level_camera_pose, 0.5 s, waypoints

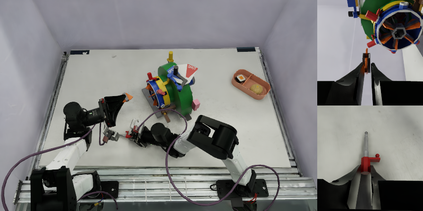R -147 944 392, -92 25 29, 28 -7 96, 16. L -153 725 455, 95 -1 32, 1 100 1, 12. Camera 971, -2 86 51, 100 2 0
R463736348408525529528493596016 L462681364595499532501600501012

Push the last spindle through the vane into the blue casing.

R463732348407523529528492596000 L462681364595499532501600501000
